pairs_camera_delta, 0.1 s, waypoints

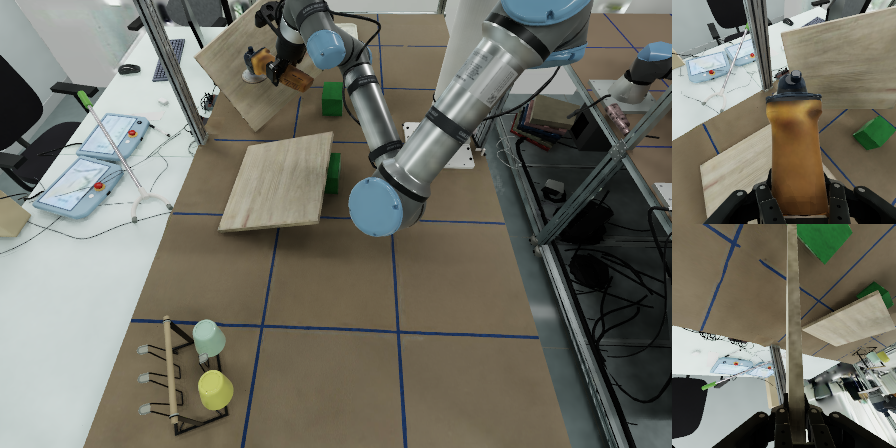R -191 -842 1308, -54 82 18, 56 51 -65, 19. L -159 -429 1002, -33 25 91, 63 -67 40, 55. Camera 1000, -1 -57 -82

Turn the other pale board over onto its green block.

R: position x=+3 y=+4 z=-4 rotation rx=-1.3 ry=+4.0 rz=+1.9 grip=-18 | L: position x=+12 y=+29 z=-3 rotation rx=-0.3 ry=+0.0 rz=-0.8 grip=-40
